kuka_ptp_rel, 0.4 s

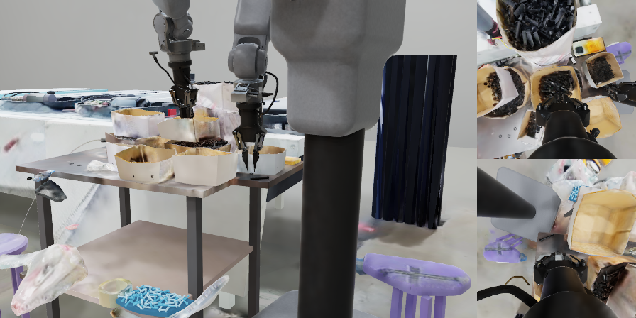R joints -124 -91 61 121 82 -37 -3, 279 -81 21, 6 -15 -99, 92 38 0, 18. L joints -53 -86 104 -79 -81 35 38, 499 -57 128, 0 -16 -99, -100 2 0, 16. Camera -430 880 285, 60 -77 -20, -79 -62 0

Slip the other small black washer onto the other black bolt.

R: PTP_REL {A1 -1.12, A2 0.44, A3 -0.51, A4 -0.53, A5 -1.00, A6 -0.13, A7 0.25}
R: GRIP(17.1)
L: PTP_REL {A1 -4.19, A2 1.44, A3 -0.42, A4 -1.51, A5 0.07, A6 0.72, A7 3.17}
L: GRIP(17.3)
